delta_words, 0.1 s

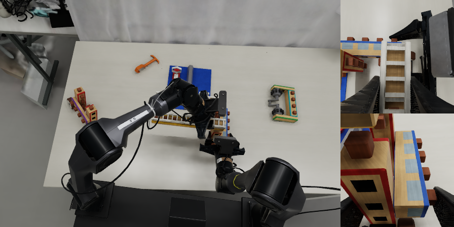R 210 875 282, 7 48 87, 100 1 -9, 74. L 153 753 293, 49 87 -6, -11 -1 -99, 31. Camera 950, 2 92 39, 100 -2 0

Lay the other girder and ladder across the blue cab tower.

R right 0 tipaway 0 close 40 L down 2 tipright 1 close 31
